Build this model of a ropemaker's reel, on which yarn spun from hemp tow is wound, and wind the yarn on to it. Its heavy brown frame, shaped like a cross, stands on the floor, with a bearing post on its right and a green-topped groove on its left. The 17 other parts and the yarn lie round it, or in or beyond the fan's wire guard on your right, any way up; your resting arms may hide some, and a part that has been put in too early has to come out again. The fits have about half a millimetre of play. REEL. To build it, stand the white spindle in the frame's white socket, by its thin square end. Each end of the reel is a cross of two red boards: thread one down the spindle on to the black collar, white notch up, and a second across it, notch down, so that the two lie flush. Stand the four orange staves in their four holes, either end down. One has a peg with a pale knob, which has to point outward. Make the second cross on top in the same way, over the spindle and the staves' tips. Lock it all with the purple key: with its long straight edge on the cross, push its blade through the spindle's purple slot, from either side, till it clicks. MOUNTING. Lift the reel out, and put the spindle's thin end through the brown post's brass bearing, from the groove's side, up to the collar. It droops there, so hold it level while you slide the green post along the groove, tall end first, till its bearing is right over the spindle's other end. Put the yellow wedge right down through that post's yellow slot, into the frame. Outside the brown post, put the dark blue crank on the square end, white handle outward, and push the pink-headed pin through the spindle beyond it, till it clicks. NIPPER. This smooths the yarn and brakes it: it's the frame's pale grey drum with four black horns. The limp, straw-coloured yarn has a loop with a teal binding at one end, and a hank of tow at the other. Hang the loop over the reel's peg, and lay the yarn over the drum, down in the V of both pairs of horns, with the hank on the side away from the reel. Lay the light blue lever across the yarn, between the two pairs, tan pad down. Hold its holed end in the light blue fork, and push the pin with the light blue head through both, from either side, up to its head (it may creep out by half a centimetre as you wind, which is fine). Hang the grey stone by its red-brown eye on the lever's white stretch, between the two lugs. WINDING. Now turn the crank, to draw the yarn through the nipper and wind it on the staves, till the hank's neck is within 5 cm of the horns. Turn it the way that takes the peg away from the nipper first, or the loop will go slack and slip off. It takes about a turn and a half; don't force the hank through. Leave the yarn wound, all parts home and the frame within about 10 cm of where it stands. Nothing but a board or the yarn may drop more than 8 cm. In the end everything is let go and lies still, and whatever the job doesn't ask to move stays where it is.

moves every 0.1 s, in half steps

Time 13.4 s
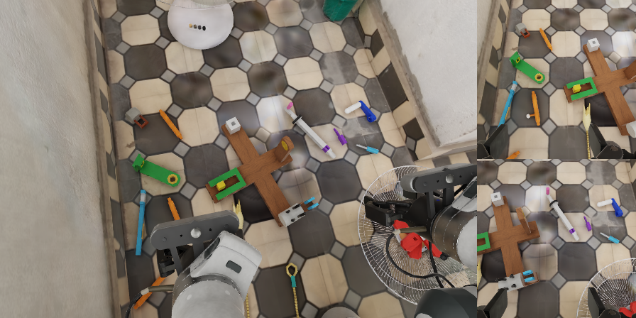C571 R592655282490589545598499522089e612605133 L494651261490587548598500521089e508605110

R499486518500500500460 L507484507500498496460
R499474536500500500460 L513468515500498494460
R497470562500498500460 L523458530501496490460
R494474577500496502463 L529462540501492486460
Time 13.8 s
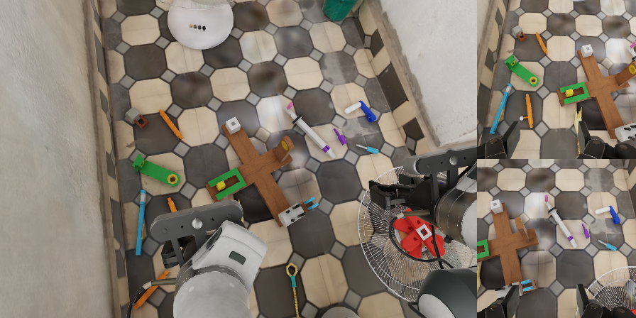C571 R592650291490588546597499522062e611598141 L497645265494587549597494524063e508601114

R495488583500496502473 L536468549501490482468
R497498583500496502482 L538468553501490482478
R496514581502496502491 L539470559500490480487
R496522581502494504500 L543472561500488478500
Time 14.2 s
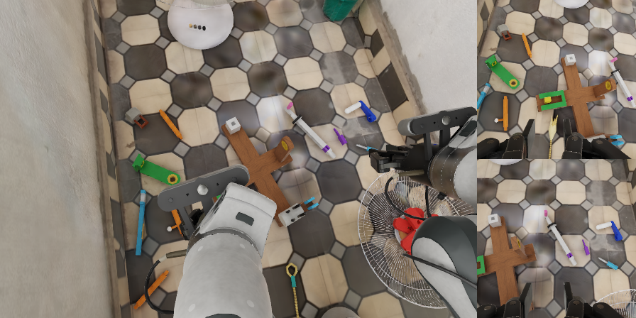C571 R591651307488588546597500525040e611586158 L506638276503587549593479531035e506592124

R494532577502494504500 L546478567500488476500
R496536575502492504500 L548480570500486476500
R496546569502492504500 L548486572500484476500
R497550564502492504500 L548488574498484474500
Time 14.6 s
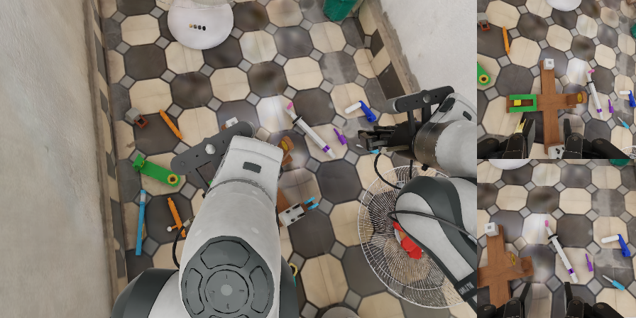C571 R590660322484587547595502530040e611580175 L516635290514586550584463541035e505584138

R495556561504492504500 L548494576498484472500
R495558559504492504500 L548498578496482472500
R496564552504490504500 L551504580496480472500
R498566550504490504500 L553508582494480470500
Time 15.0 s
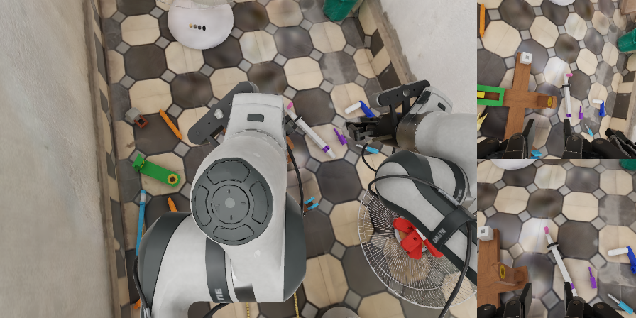C571 R590673333479585547593503536040e609577192 L527635306525583549568449553035e503578155

R498568544506490505500 L547516584494480470500
R497570542508488505500 L549520584494478470500
R497572538508488505500 L549526582492476471500
R499568536506490505500 L546532579489476469500
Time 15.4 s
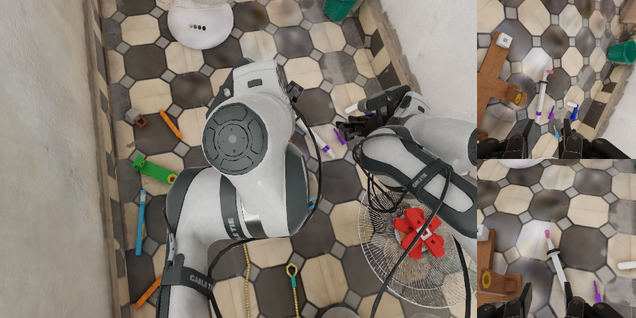C571 R589688340472582549590504544040e604578207 L537641323535580549544440566035e501576172

R498540526504492504500 L524518548495486482500
R498538522504492504500 L522524548495486482500
R499528512504494504500 L516510523495490488500
R502552520506492504500 L526532550495486482500
